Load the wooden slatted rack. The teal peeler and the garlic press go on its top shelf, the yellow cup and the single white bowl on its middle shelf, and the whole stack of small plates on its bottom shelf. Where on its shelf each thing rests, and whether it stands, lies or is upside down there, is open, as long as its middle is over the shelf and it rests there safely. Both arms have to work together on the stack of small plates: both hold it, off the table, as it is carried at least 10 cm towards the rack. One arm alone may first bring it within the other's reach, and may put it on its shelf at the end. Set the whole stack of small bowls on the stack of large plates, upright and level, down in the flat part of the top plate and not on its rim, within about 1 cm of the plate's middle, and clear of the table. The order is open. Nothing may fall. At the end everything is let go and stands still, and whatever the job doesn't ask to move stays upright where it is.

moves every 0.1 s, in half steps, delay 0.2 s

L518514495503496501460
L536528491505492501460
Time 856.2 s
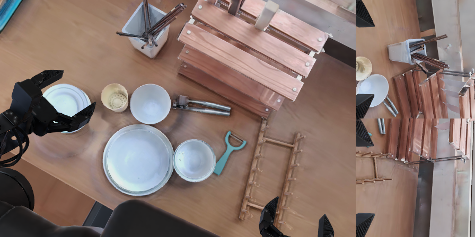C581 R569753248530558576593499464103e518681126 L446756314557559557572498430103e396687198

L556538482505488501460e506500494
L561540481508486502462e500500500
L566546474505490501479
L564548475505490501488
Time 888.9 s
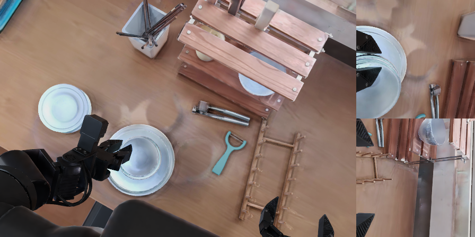C581 R569753248530558576593499464103e518681126 L465791281538586533587478456023e377687228

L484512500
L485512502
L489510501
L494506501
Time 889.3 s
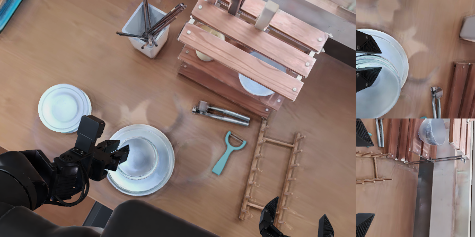C581 R569753248530558576593499464103e518681126 L463793281538586533587478456023e377686228

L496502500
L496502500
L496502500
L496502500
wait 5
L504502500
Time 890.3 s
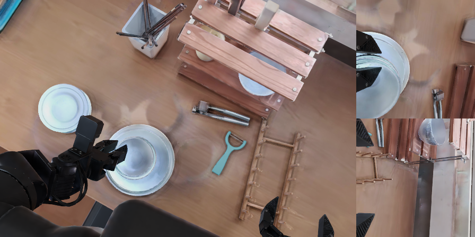C581 R569753248530558576593499464103e518681126 L462794281537587533587479456023e377686228

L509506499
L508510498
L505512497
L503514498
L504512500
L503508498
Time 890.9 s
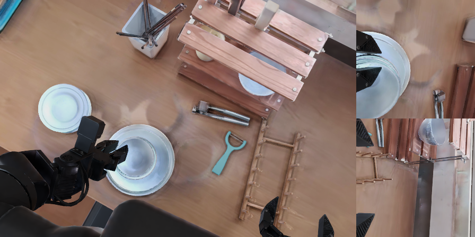C581 R569753248530558576593499464103e518681126 L462796281537587533587480455023e378688228

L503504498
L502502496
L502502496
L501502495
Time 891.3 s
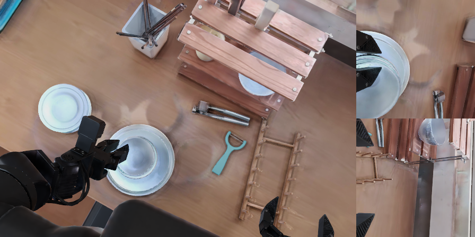C581 R569753248530558576593499464103e518681126 L463797281538586533587479456023e379688228

L501502495
L501502495
L500502496
L500502496
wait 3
L499502498500500500528
L499502498500500500528
L499502498500500500524
L499500503500500500510
L499500503
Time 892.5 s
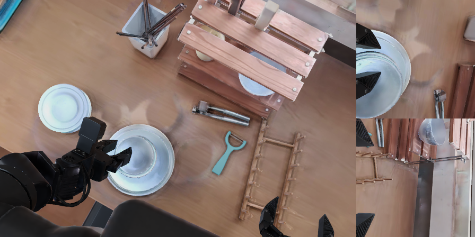C581 R569753248530558576593499464103e518681126 L463797280538587533587479456043e379689228

L499500503
L499498503
hold
L495488499
L489476493
L480450481503502501500
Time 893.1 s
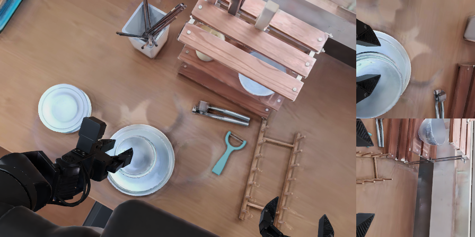C581 R569753248530558576593499464103e518681126 L463797281538587533587479456049e378688228

L476432474
L496438477503514501500
L519452485504522500500
L546466504509530499507
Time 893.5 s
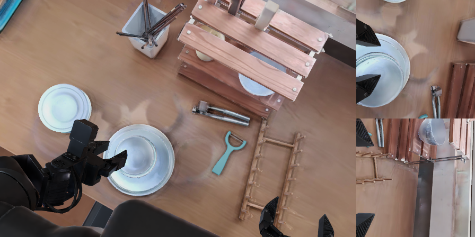C581 R569753248530558576593499464103e518681126 L461787278538586534586480454049e373681228

L565478513512534500507
L551486517509522499506
L552484519508522498500
L564484514509532499500
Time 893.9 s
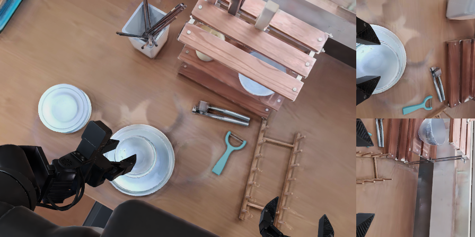C581 R569753248530558576593499464103e518681126 L469781278544585530576483437054e372681235

L551484517508522498500
L552488523510522497500e521528529
L562496520511532499500
L573504534513536499500
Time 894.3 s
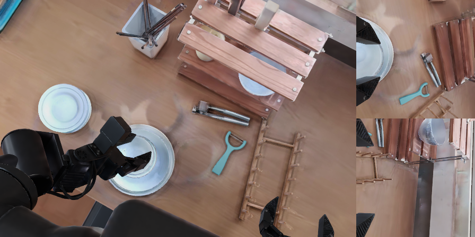C581 R569753248530558576593499464103e518681126 L478779280549583526564486424056e375686243

L570514541515536498500
L563524545515534498500
L560530544513534499500
L539518533509522499500
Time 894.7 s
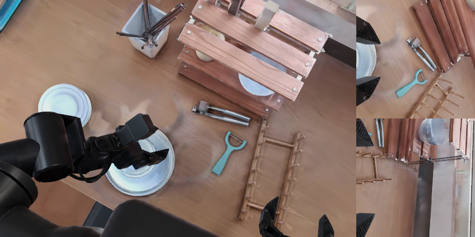C581 R569753248530558576593499464103e518681126 L491782284555581519542492410056e382693252

L541516532509522499500
L550528531509530499500
L539518528508520498500
L541516532509520499500
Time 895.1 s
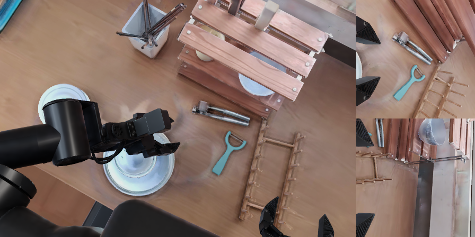C581 R569753248530558576593499464103e518681126 L499788290558580512524498403056e389697261

L551528528509530499500
L542516529508522498500
L541518532509520499500
L545526527509528499500
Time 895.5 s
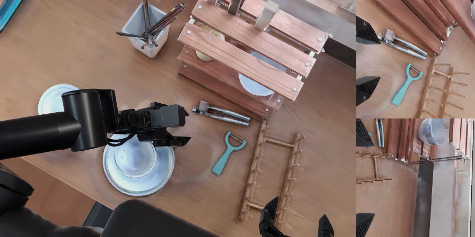C581 R569753248530558576593499464103e518681126 L507793295560579506506503400056e397700269

L542518525508520498500
L534514527507516500500
L531516517507518500500
L532512519506516499500
